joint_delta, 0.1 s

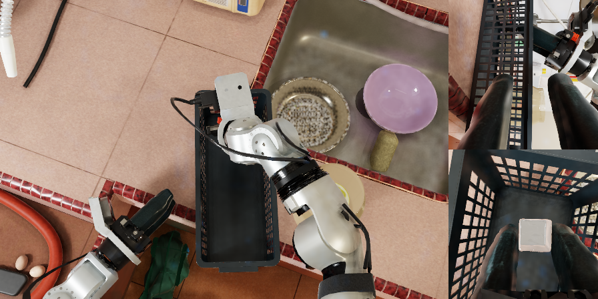R joints -82 -12 45 55 94 60 -40, 404 -6 66, 47 8 -88, 21 -98 2, 23. L joints 5 24 7 -5 -112 49 -4, 275 99 74, 74 -67 -2, 1 -1 100, 28. Camera 76 5 922, 32 1 -95, 2 -100 0

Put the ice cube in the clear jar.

R427456545492460599665489 L500500500500500500500501
